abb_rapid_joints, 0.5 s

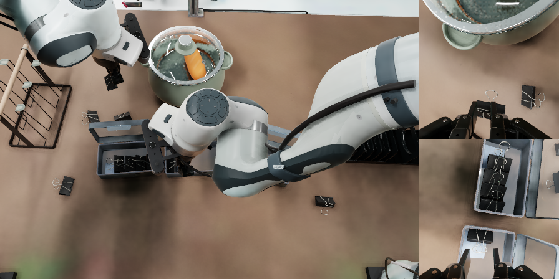R joints 39 31 22 -114 -33 155 -22, 331 53 88, 17 21 -96, 94 25 22, 34. L joints -18 20 -14 -116 32 142 12, 566 234 148, 27 11 -96, -88 -37 -29, 21. Camera -8 2 863, 45 -4 -89, -2 -100 4
T_ROB_R: MoveAbsJ [38.6,31.3,21.9,-113.7,-33.5,155.1,-22.0], vmax, fine, tool0;
T_ROB_R: g_MoveTo 33.5;
T_ROB_L: MoveAbsJ [-18.1,20.5,-14.5,-115.9,31.8,142.3,12.1], vmax, fine, tool0;
T_ROB_L: g_MoveTo 20.8;

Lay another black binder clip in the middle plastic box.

T_ROB_R: MoveAbsJ [30.8,20.7,26.8,-123.1,-24.0,154.0,-24.7], vmax, fine, tool0;
T_ROB_R: g_MoveTo 42.0;
T_ROB_L: MoveAbsJ [-20.5,14.3,-17.7,-120.3,29.8,139.8,10.4], vmax, fine, tool0;
T_ROB_L: g_MoveTo 0.4;
